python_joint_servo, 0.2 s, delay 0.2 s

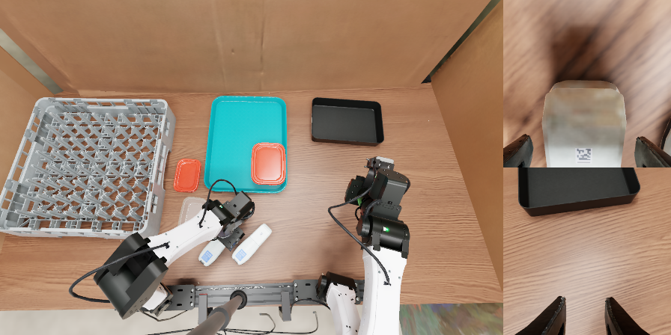R joints -16 57 54 -44 -1 0, 286 -341 234, 68 -22 -70, -29 -96 2, 21. L joints -47 98 54 -47 -1 -4, 185 55 27, -3 3 -100, -68 -73 0, 63. Camera 54 -33 945, 37 0 -93, -4 -100 -1
right.servo_j([-0.271, 0.996, 0.947, -0.767, -0.013, 0.003])
right.gripper.move(0.021)
left.servo_j([-0.814, 1.711, 0.941, -0.827, -0.014, -0.074])
left.gripper.move(0.063)

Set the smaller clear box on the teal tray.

right.gripper.move(0.022)
left.servo_j([-0.817, 1.579, 1.032, -0.985, -0.012, -0.077])
left.gripper.move(0.064)
